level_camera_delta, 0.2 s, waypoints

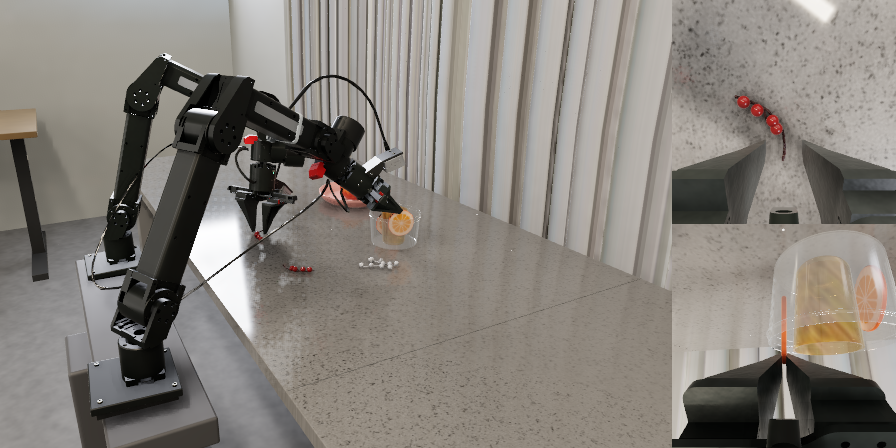R 123 369 1093, 76 61 20, -25 -1 97, 3. L -173 444 1189, -9 99 -15, -88 0 48, 31. Camera 457, 0 34 94, 100 0 0

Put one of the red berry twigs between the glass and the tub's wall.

R500502499500500500497 L500501500500500501469
